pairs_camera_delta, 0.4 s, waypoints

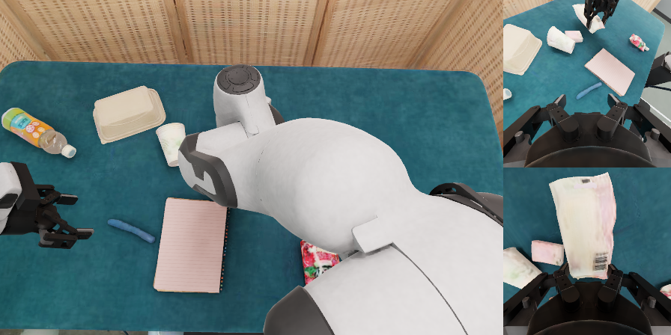R -27 -14 866, -2 38 92, 90 40 -15, 72. L -349 100 737, 52 15 84, 58 67 -47, 85. Camera 865, 1 -37 -93

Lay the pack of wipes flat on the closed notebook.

R: position x=-75 y=+138 z=-88 rotation rx=+1.1 ry=-4.0 rz=-11.7 grip=-40 | L: position x=-38 y=-46 z=-2 rotation rx=-9.4 ry=-15.3 rz=-18.2 grip=+1
